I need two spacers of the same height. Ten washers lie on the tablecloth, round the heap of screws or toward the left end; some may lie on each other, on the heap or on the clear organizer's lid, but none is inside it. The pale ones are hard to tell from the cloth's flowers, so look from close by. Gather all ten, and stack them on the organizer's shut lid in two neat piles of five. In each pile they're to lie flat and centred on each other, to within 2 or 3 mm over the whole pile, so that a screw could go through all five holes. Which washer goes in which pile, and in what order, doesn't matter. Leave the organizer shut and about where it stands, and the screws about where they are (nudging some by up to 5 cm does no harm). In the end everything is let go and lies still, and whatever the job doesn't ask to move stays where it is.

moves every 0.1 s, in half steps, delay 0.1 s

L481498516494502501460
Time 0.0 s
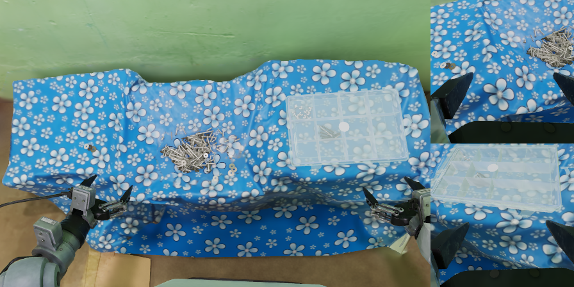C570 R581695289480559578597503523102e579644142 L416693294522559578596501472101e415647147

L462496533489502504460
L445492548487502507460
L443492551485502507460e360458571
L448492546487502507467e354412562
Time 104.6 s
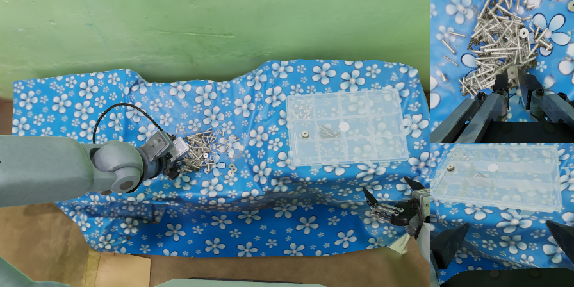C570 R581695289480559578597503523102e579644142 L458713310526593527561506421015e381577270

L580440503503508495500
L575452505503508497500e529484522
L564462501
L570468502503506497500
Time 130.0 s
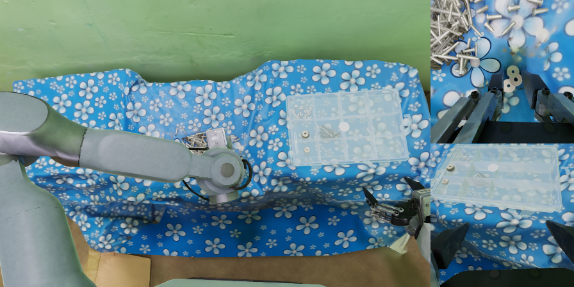C570 R581695289480559578597503523102e579644142 L490721307504596528598491516023e405612294

L500500500
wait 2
L500504498
L501506496
L501506496500500500488
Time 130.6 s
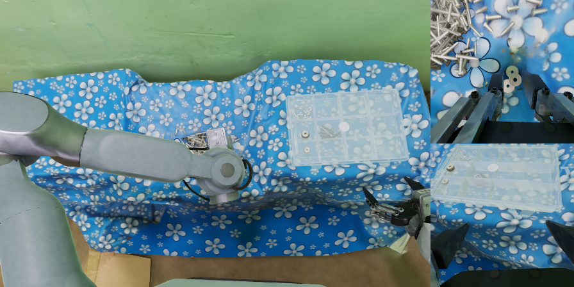C570 R581695289480559578597503523102e579644142 L490721307504596528598491516023e405612295

L501506496500500500488
L499504496500500500491
L501504496
L501504496
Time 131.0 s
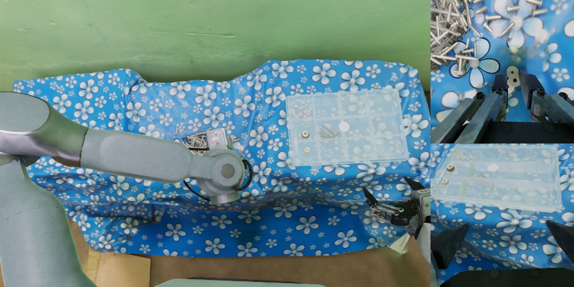C570 R581695289480559578597503523102e579644142 L490721307504596528598491516016e405612295

L501504496
L499504494498500500506
L499504494
L501504496
L499504496
L499504494
L499504494
L499504496
L501504496
L499490496
L498476498
L511458502504516501500
L526446505508532500500
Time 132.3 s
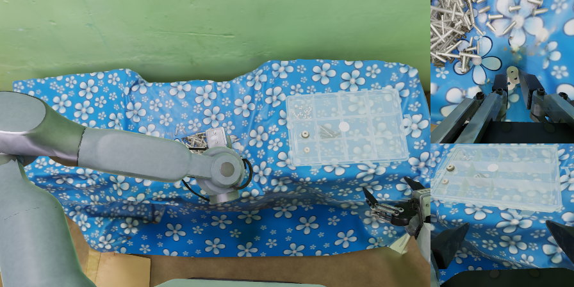C570 R581695289480559578597503523102e579644142 L490718306504596527599492514016e404610295

L533444503509538502500
L535444503509538502500
L542446503509538502500
L544448505508538500500
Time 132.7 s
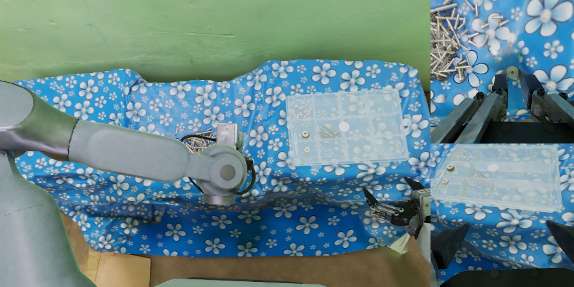C570 R581695289480559578597503523102e579644142 L496708307510595530599493488016e406603295

L550454506510538500500
L550458506511536502500e518484508
L555464501509538502500e524488509
L558468502508538500500
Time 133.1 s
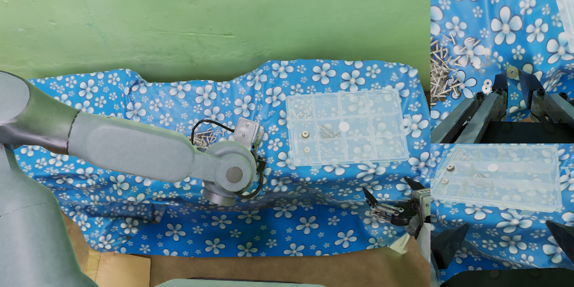C570 R581695289480559578597503523102e579644142 L506700307517593532592496460016e410597297

L560472506509536502500
L561476508509536502500
L563482507508538500500
L559486508509536502500
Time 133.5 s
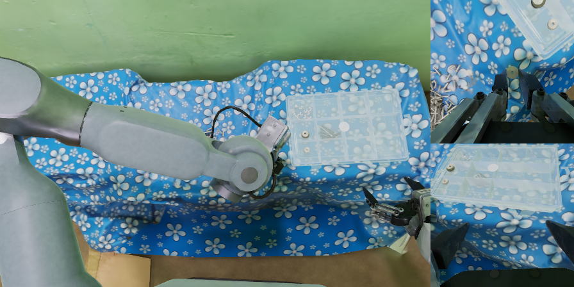C570 R581695289480559578597503523102e579644142 L518695307525592530577500436016e416594299

L536490505506520501500
L532494506506516501500
L538500504504522501500
L537500502504522501500
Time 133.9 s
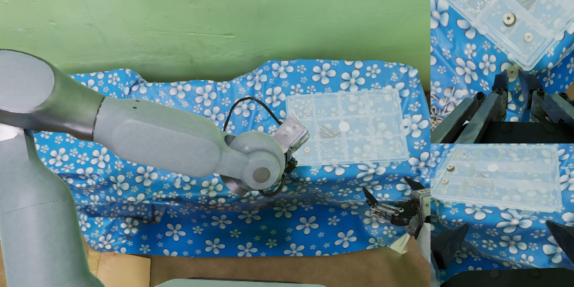C570 R581695289480559578597503523102e579644142 L527694307530591529564504423016e421592301

L520500506504512501500
L515506503502510502500
L517508503502512502500e521484502
L515510501502510502500e521482502
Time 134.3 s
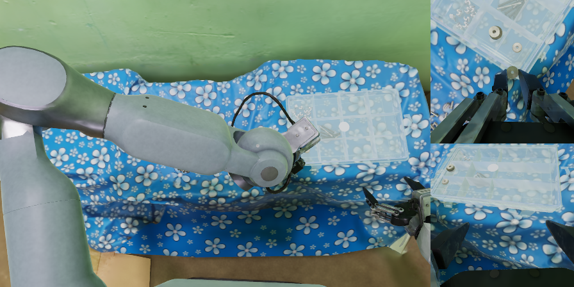C570 R581695289480559578597503523102e579644142 L531695308532591528556506417016e425592302

L511506506504508501500
L509506504502508500500
L511506502502508500500
L508506500502506502500e516486501
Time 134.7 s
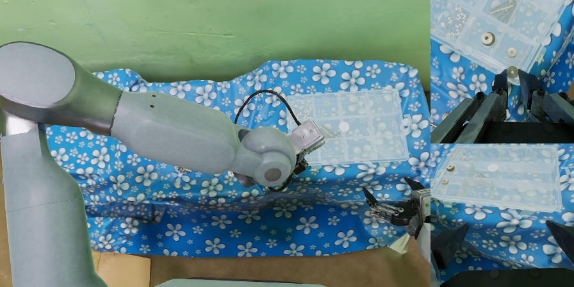C570 R581695289480559578597503523102e579644142 L534696308534590527550507414016e428590302

L510506498502508502500e518482500
L507502503
L501500506
hold
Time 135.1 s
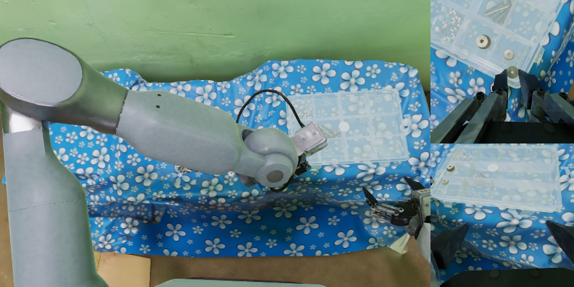C570 R581695289480559578597503523102e579644142 L535698308534590526547508412016e430589302

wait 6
L507502505
L514504509
L517504511
L514504509
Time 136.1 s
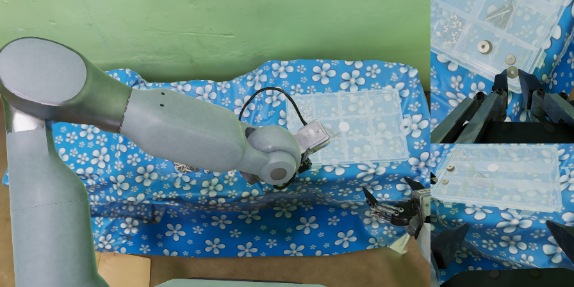C570 R581695289480559578597503523102e579644142 L537698309534590527546509412016e432589302

L512504508
L509504506
L509502506
L511502506500498498500e513494501
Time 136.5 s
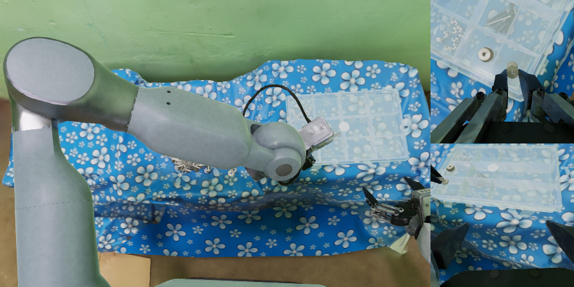C570 R581695289480559578597503523102e579644142 L539699311534590527546509412016e434589303

L509502504e510494500
hold
hold
hold
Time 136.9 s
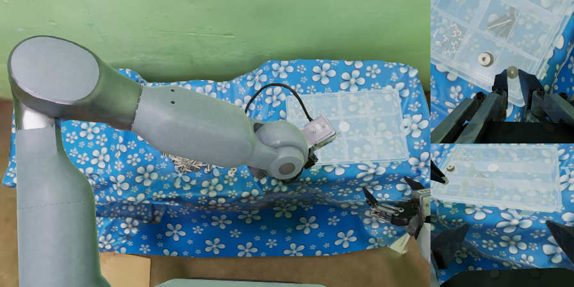C570 R581695289480559578597503523102e579644142 L540699312534590527547508412016e435589303

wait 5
L500500500500500500514
L500500500500500500506
hold
hold
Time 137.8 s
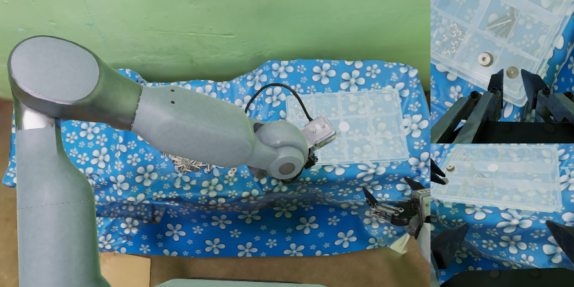C570 R581695289480559578597503523102e579644142 L540699312534590527547508412024e435589303

hold
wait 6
L500488498500500500505
L499478496500500500505
L480470494498498500500
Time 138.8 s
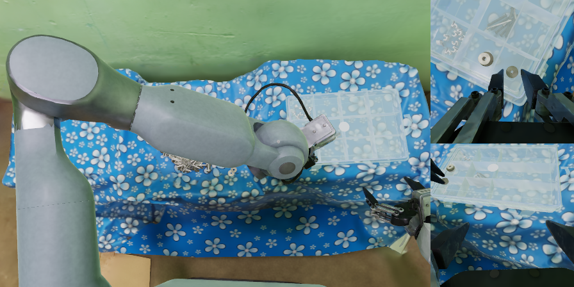C570 R581695289480559578597503523102e579644142 L540698311534590527547508412025e434588302

L460470492496494501500
L441480492496492501500
L432492488496492501500
L440502488496494501500e455476483
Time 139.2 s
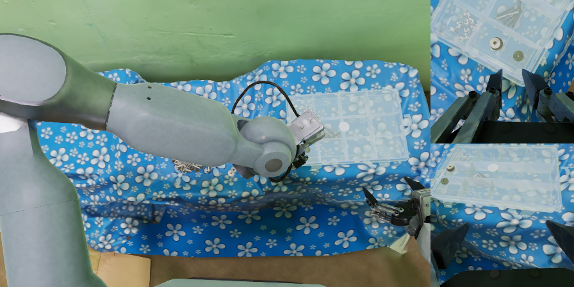C570 R581695289480559578597503523102e579644142 L531693310533591526552506415027e427584300

L442508486494494501500e461476482
L434512487494492501500
L438514489496492501500
L440518486496494501500
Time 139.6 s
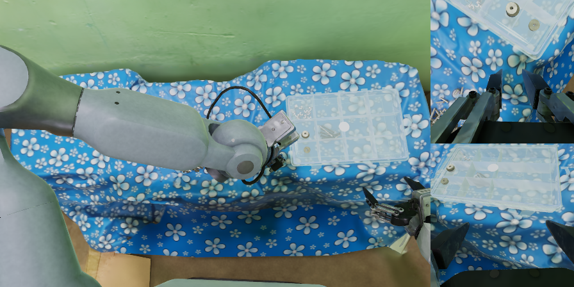C570 R581695289480559578597503523102e579644142 L519695308531592525556503417027e417581297

L436522485494494501500e457490479
L440522488494492501500e463486479
L443528490496492501500
L440536488494492499500
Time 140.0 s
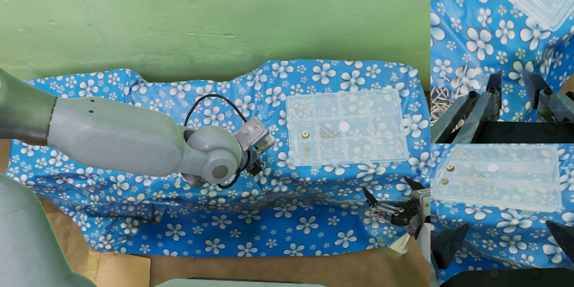C570 R581695289480559578597503523102e579644142 L507699306530593523561501420027e408580293

L446538485494492501500
L457538489494494501500
L465540487494494501500
L466536493496494501500
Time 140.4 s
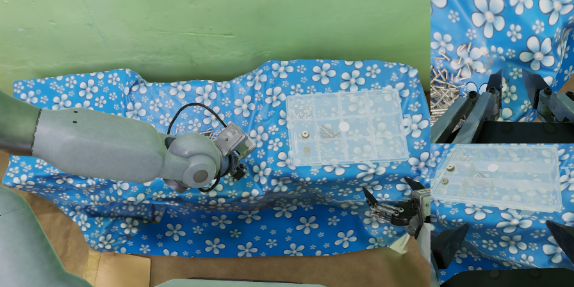C570 R581695289480559578597503523102e579644142 L497706304528593521564498424027e402584290

L474530493498496500500
L483518495
L487516497498498500500
L489516498
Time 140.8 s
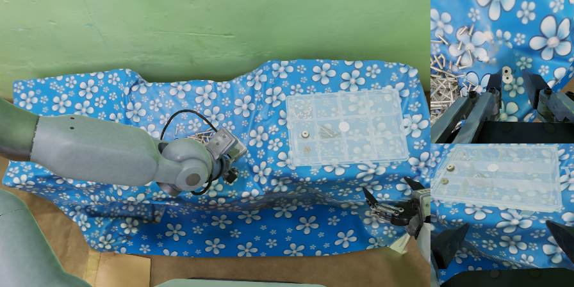C570 R581695289480559578597503523102e579644142 L493711304528594521566497425027e399587290

L489518496498496500500
L491514498
L491512498
L492512500
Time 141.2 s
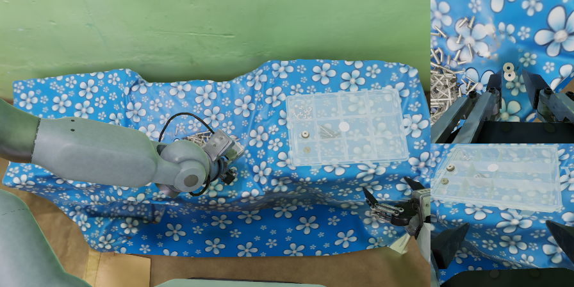C570 R581695289480559578597503523102e579644142 L491714303527594520568496426027e398588290

L493512497498498500500
L493512497
L496508499
L496504499
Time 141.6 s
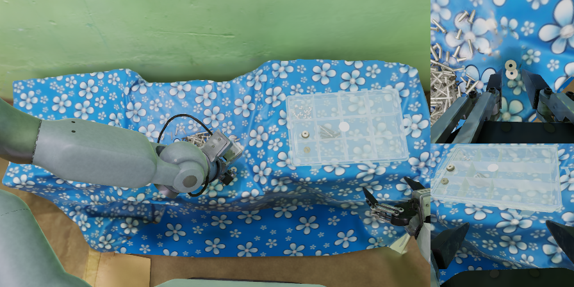C570 R581695289480559578597503523102e579644142 L490716303527594520568496427027e398589290

hold
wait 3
L502504502496500499500
L505508503493500497500
L504508509
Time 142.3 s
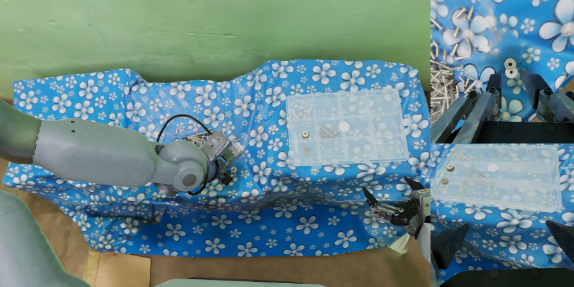C570 R581695289480559578597503523102e579644142 L490717303528594518568494427027e398590289

L504508507496500499500
L507508505494500499500
L506508509496498499500
L508508507495500497500
